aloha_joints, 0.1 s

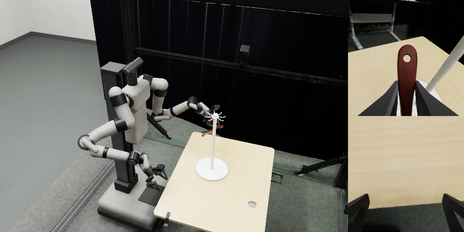R joints 59 59 36 -149 61 29 20, 357 -285 62, 76 0 -65, 0 -100 -1, 89. L joints 17 6 12 -144 5 57 -47, 545 140 244, 76 -60 -25, -56 -80 24, 20. Torso joints 509. Base. Camera 920 -1408 1402, -33 76 -56, 92 40 0
[0.289, 0.109, 0.217, -2.516, 0.091, 0.997, -0.817, 0.22, 1.036, 1.036, 0.622, -2.607, 1.059, 0.509, 0.341, 0.99, 0.509, 0.000, 0.000, 0.000]

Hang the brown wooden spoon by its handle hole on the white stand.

[0.293, 0.120, 0.272, -2.517, 0.161, 0.912, -0.922, 0.00, 1.036, 1.036, 0.622, -2.607, 1.059, 0.509, 0.341, 0.99, 0.509, 0.000, 0.000, 0.000]
